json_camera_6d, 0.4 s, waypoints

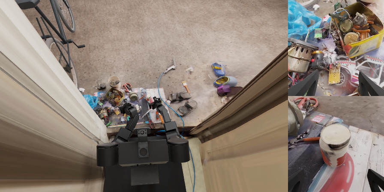R 82 50 1561, -48 -44 76, 84 -47 26, 90. L -212 98 1438, -65 -24 72, 75 -36 55, 61. Camera 1438, 0 -49 -87
{"right": {"position": [0.082, 0.050, 1.561], "rotation": [-0.236, -0.765, -0.599, 0.845, -0.466, 0.263], "gripper": 0.090}, "left": {"position": [-0.212, 0.098, 1.438], "rotation": [-0.129, -0.901, -0.414, 0.750, -0.362, 0.554], "gripper": 0.061}}

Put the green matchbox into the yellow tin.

{"right": {"position": [0.082, 0.050, 1.561], "rotation": [-0.236, -0.765, -0.599, 0.845, -0.466, 0.262], "gripper": 0.090}, "left": {"position": [-0.307, 0.228, 1.437], "rotation": [-0.733, -0.633, -0.248, 0.444, -0.722, 0.531], "gripper": 0.062}}
